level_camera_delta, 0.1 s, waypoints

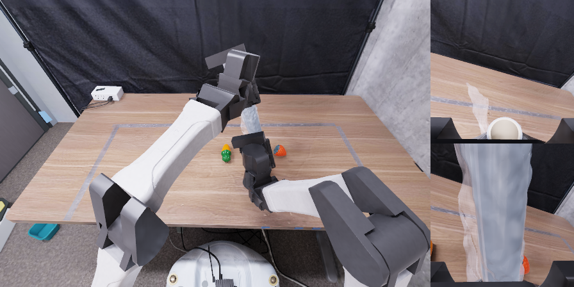R 162 549 464, 24 22 94, 91 -39 -14, 40. L 85 352 513, 18 35 92, 93 -37 -4, 40. Camera 641, 0 73 69, 100 0 0

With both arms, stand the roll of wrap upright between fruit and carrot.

R494490534525517522460 L536477514530514521460
